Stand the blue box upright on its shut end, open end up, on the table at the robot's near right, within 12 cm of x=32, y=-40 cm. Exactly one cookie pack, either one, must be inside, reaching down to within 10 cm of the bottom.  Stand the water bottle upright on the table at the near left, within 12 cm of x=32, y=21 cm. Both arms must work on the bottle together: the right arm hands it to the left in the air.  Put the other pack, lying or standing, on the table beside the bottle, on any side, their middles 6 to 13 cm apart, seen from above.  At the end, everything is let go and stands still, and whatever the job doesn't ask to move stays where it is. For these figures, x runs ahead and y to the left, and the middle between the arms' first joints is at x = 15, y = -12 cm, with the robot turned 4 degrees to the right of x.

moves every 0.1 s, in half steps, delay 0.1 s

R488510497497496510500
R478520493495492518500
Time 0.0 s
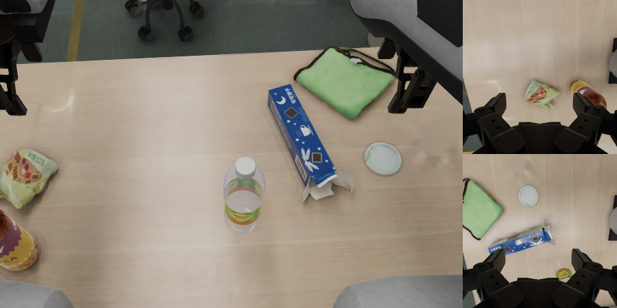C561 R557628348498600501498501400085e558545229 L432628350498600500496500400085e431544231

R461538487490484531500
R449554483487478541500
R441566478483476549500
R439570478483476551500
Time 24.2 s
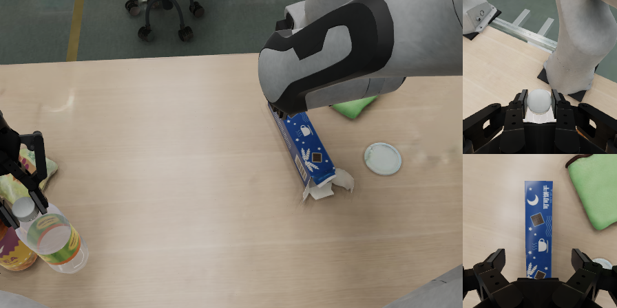C561 R537676369498600508595500532085e556537280 L435643308532579448415500448030e414545232

R500574494508500505500 L502534500
R498570500508502503500 L502534500
R493560508508502503500 L500530500
R491556509508502503500 L500528500
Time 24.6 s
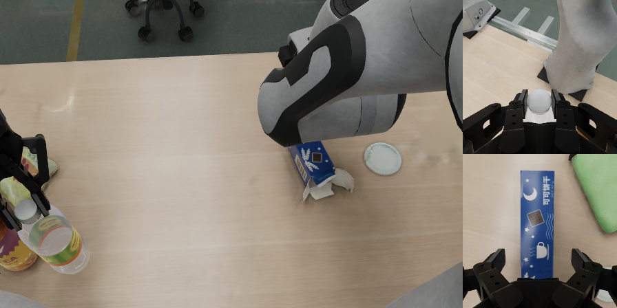C561 R538686368496599514595500532085e552539288 L435645308532579448415500448029e414545232

R492548505 L500526502
R496544506504500502500 L500528502
R499538508 L500528502
R501532510 L498528502
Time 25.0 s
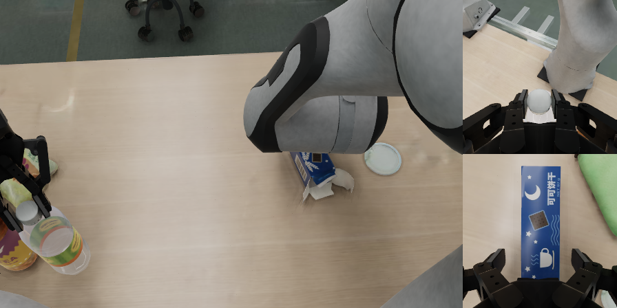C561 R536691368495598517595500532085e548541293 L435645308531579448415500448029e414545232

R501530512502502502500 L498526502
R497530514 L498526502
R495530516504502502500 L498526502
R493530516 L498526502
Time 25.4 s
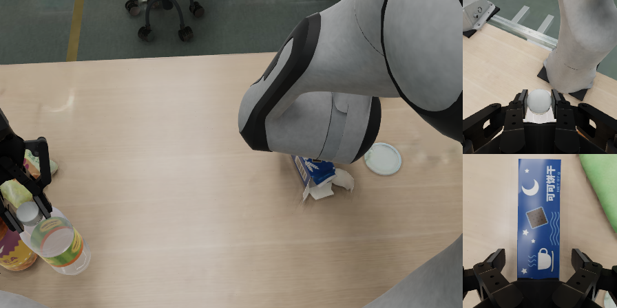C561 R537694368494598519595500532085e548542297 L435646308531580448414500448029e414545233

R493526516 L498522502
R493520514 L500516500
R493516514 L500508500
R493512514
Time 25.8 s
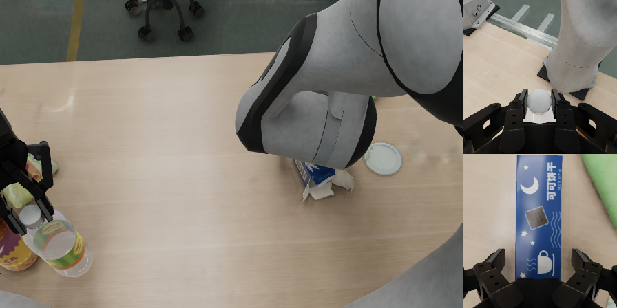C561 R537696368494598520595499533085e548544300 L435649308532579447415500448029e415544235

R493510512
R495510512
R495510510
R497508508
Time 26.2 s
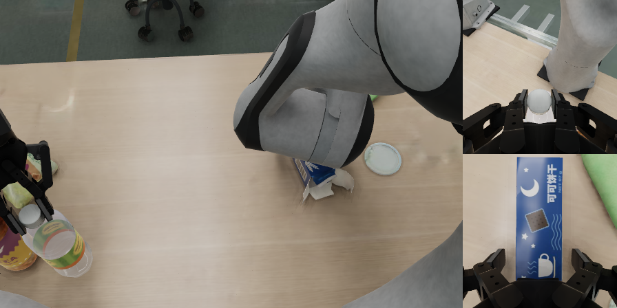C561 R537697369494598520595500532085e548544301 L435649308532579447415500448029e415544235

R498506504
hold
hold
hold
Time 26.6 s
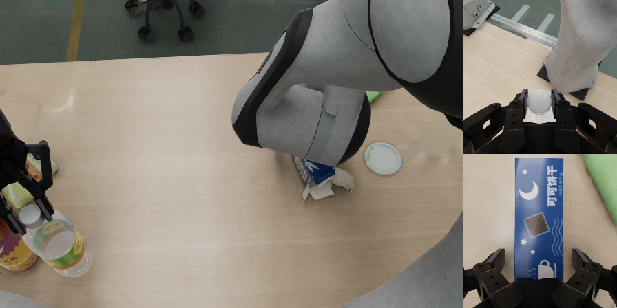C561 R536698370494598519595500531085e548545303 L435649308532579447415500448029e415544235

R500496498
R500496498
R500496498
R500496498
R500496498
R500496498
R500496498
R500496498500500500460 L502502500500500500520
R500496498500500500460 L502502500500500500520
R500496498500500500460 L502502500500500500520
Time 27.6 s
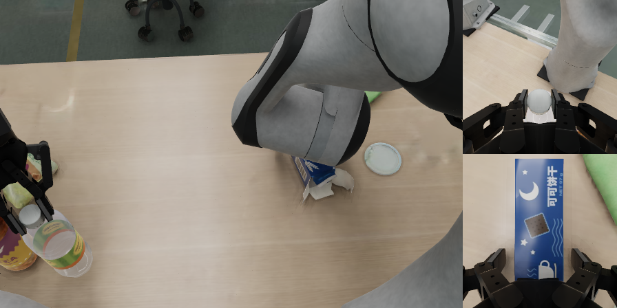C561 R536698370494598519595500532076e548545303 L435649308532579447415500448032e415544235

R500496498500500500460 L502502500500500500514
R500496498500500500460
R500496498500500500460 L500496500
R500496498500500500460 L500494500
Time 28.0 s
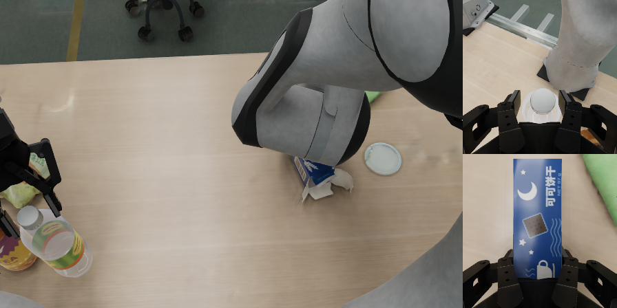C561 R536698370494598519595500531047e548545303 L435650308532579447414499448049e415543236

R500496498500500500460 L500494500
R502498498 L500494500
R502498496 L500494500
R502500496 L500494500
R502500496 L500494500
R500474496500502500490 L495482508
R498446496500504500490 L491472515
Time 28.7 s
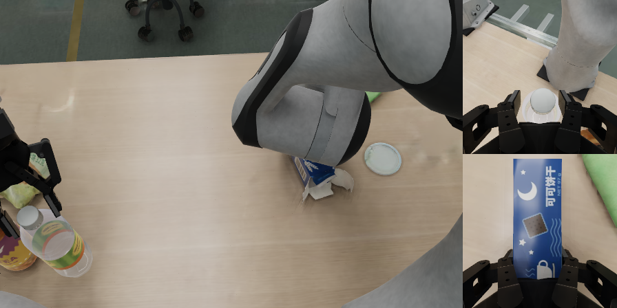C561 R537697370494598519595500531047e548544301 L435650308532579447414499448049e415543236

R485436485500516500490 L486460527
R472432472500528502490 L484450533500498498500
R459452453500542502490 L489452541496496498500
R456476443500550504490 L495458550494494496500
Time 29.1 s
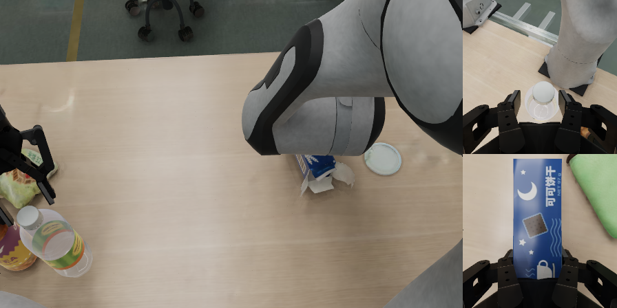C561 R536690369496598520597499524047e548541293 L433646312532580449415501447049e415543237

R460492441500556502490 L504472556490490495500
R464502443500560502490 L510486563486488495500
R463504445500564500490 L514496567482488497500
R461502447500568500490 L513504571482488497500
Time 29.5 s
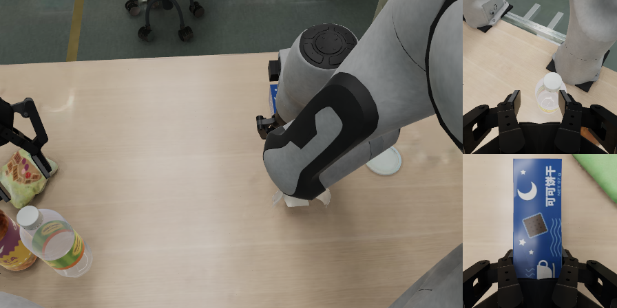C561 R529688361500598520600500500047e551539287 L433641320538579452418504442049e415541243

R461500447502568498490 L513512573482486497500
R461496449502568498490 L513518575484482497500
R461496453502564498490 L513532571484480495500
R463494455502560498490 L512540567484478495500
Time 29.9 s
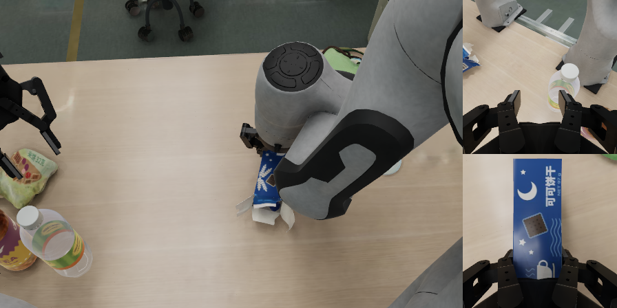C561 R523689353506598518596500471047e552538285 L435641328544575451423503437049e417538254

R465496460502556498490 L508552555484478493500
R469496460502556498490 L507562545485478491500
R469498460502556498490 L506568532487480491500
R467498460502556498490 L502572524487482489500
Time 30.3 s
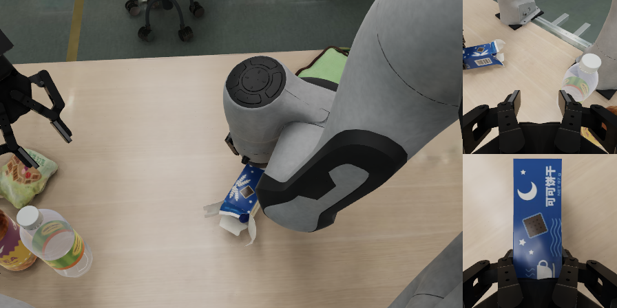C561 R517688345512598516582499442047e552537282 L437648335554570452433502426049e420537268

R465498458502556500490 L503574520489484489500
R463498457502556500490 L503576516489484489500
R463498457502556500490 L503578512491484491500
R463498457502556498490 L503578510491486491500
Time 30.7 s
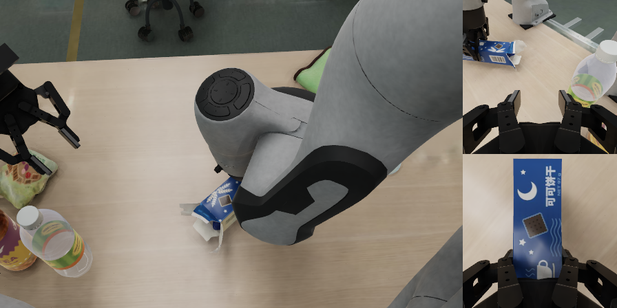C561 R512688339515598513565500424047e550537280 L437656337561565454439502421049e422537277

R463498457502556498490 L502580506493488491500
R461498459502556498490 L502580502493488491500
R458496463502558498490 L502582498492490493500
R458496465502558498490 L502582494494490494500
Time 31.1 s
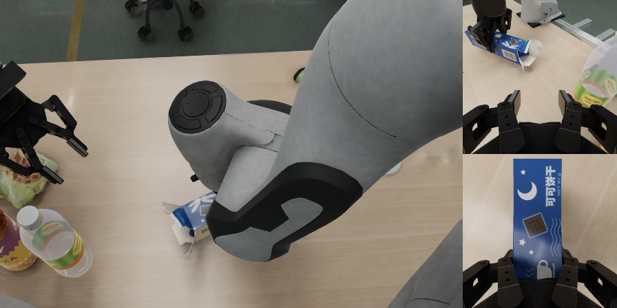C561 R507689331518598508542499409047e549537278 L438666337567561457445501417049e426539288

R456496469502556498490 L503580492494492496500
R454496469502556498490 L505580490496494496500
R454498467502556498490 L507580486496496496500
R452500467502556498490 L511580485
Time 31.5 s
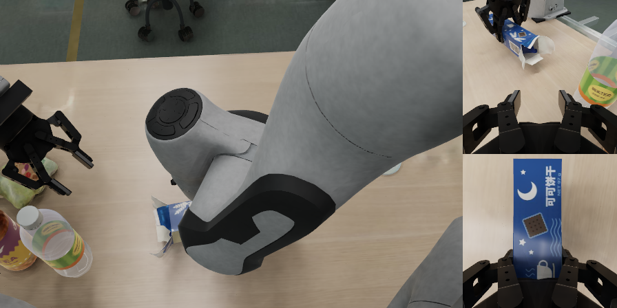C561 R502688324520598502515499401047e547537277 L438675337570559459449500414049e429542298

R452500467502556496490 L513582481
R452502467502556496490 L513580479
R463504480502540496490 L511564483
R465506484500536496490 L509558483
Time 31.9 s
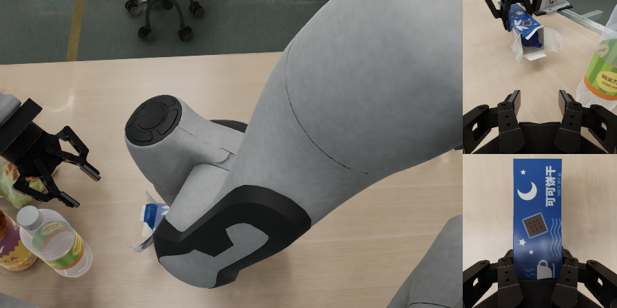C561 R496688316519598497485500401047e546537276 L440685334570558458449500414049e431547307

R467506486500534496490 L509552485
R467508486500534496490 L509548487
R469508490500528496490 L509544489
R472510492500522496490 L509540489
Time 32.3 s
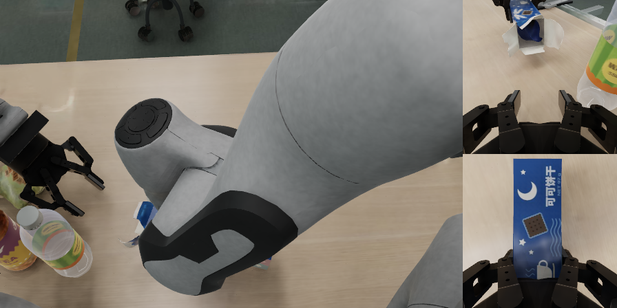C561 R493687313518598494471499404047e546537275 L440690333570558458449499414049e433549311

R476510496500520496490 L509538489
R476512498500518496490 L509538491
R476512498500518496490 L509538491
R476512496500516496490 L509538489
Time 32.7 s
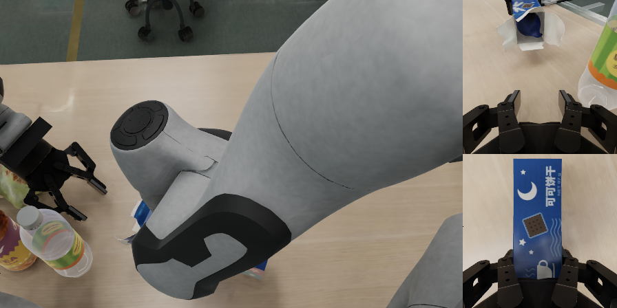C561 R492687311518598492464499407047e545537275 L440693332570558458449499414049e433551313

R476512498500514496490 L509534491
R480512501500510496490 L507528492
R482512505500508496490 L506522494
R484512507500506496490 L506520496
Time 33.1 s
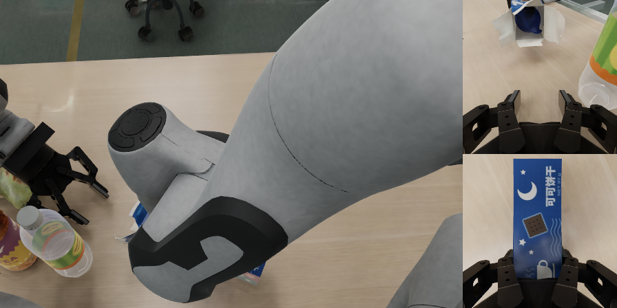C561 R491687310517598492460499408047e545537275 L441695332570558458449499414049e434552315

R484512507500504496490 L506518498
R484512507500504496490 L506518496
R486512507 L504516496
R490510505 L502512496
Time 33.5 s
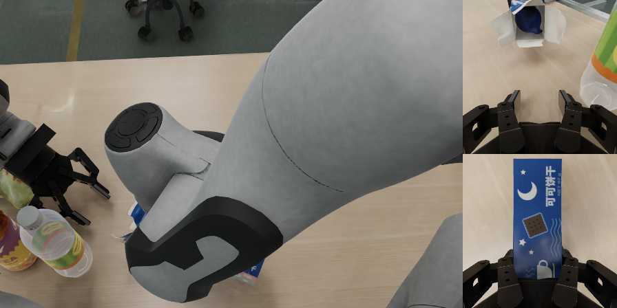C561 R490687311518598492459500409047e544537275 L441696331570558459449500414049e433553316

R494508504 L500508500
R500504504
L500498506
R504496502 L500496506
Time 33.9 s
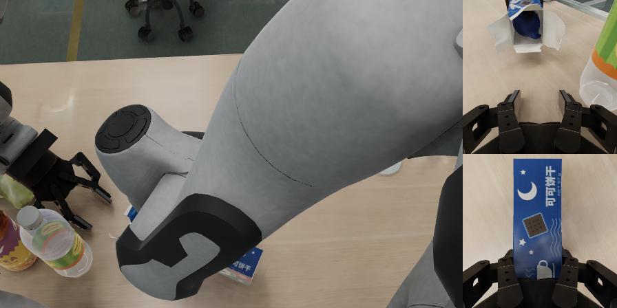C561 R488689311519598491458500409047e541538277 L441698331571557458449500414049e433554318

R504494500 L500496504
R504494500
R502494500
R502494498
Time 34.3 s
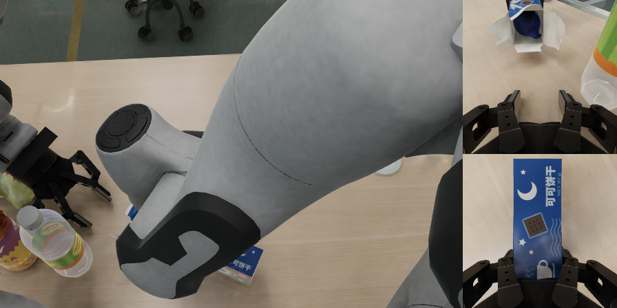C561 R489689311519598491458500409047e540538277 L441697331570557458449500414049e433554318

R502494498
R502494498
R502494498
R504496498
R504496498
R506498496
R506500496
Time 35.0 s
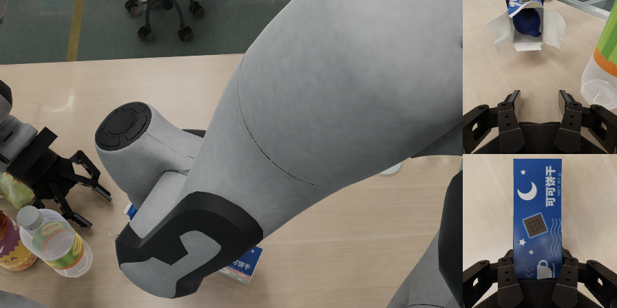C561 R488688312519598491458500409047e541538276 L441697331570557458449500414049e433554318

R504502498
hold
hold
hold
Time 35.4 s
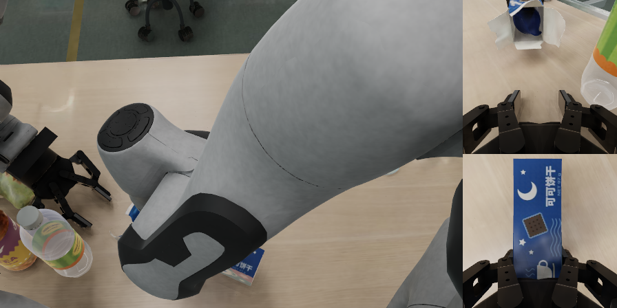C561 R489688311519598491458500409047e542538276 L441697331570557458449500414049e433554318

hold
R496496502497500492490 L502496498500500500481
R494492504493500486490 L500498498500500500481
R489484507488500473490 L500498500500500500481
R479478513484500465490
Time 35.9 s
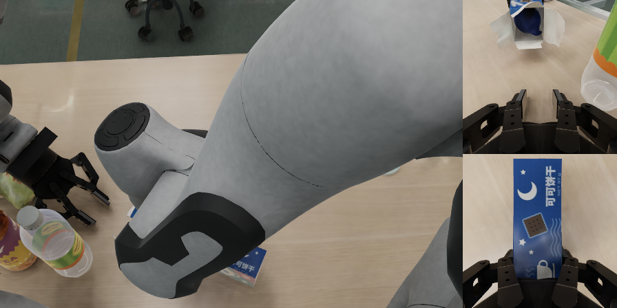C561 R490687310524596489458500409047e541538276 L441697331571557458449500414030e433554318

R471478516483500459490
R467486520481500457490
R469502518486502465490
R469512516488502469490
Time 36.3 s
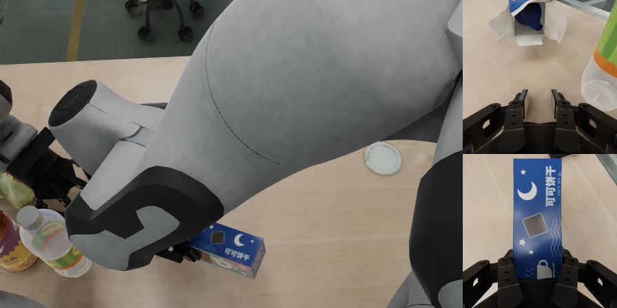C561 R489681311539590482459499409047e537539278 L441697331571557458449500414030e433554318

R473514514488502471490
R475508510488502471490
R475506510492502475490
R473504512492502475490
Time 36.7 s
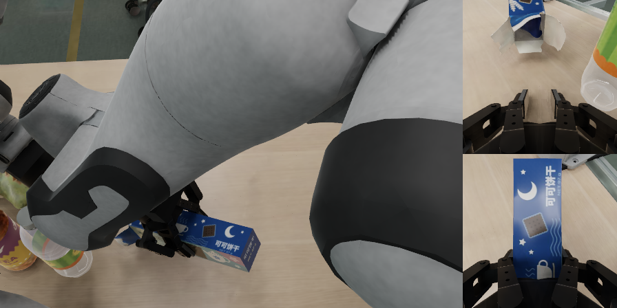C561 R487679312551583476459499409047e529543282 L441697331571557458449500414030e433554318

R473504510492502475490
R475506510493502478490
R477512509495502484490
R482516507499502488490
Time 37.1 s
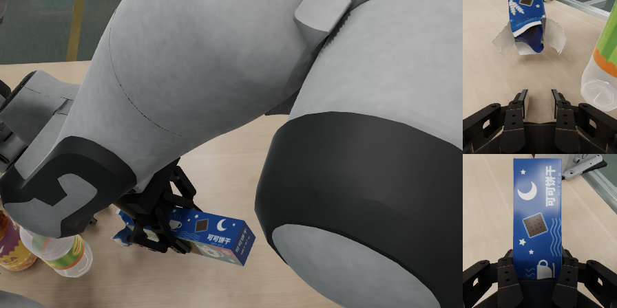C561 R486678313557578474459499409047e525545284 L441697331571557458449500414030e433554318

R486516505501502492490
R488514505500502494490
R488512503500502494490
R488512503500502494490
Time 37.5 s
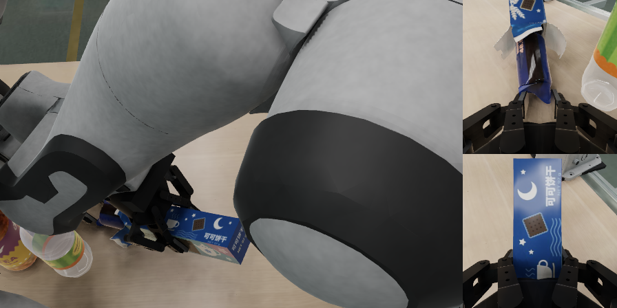C561 R485678313558576473459499409047e522546286 L441697331571557458449500414030e433554318

R490512503
R494510502
R498504502
hold
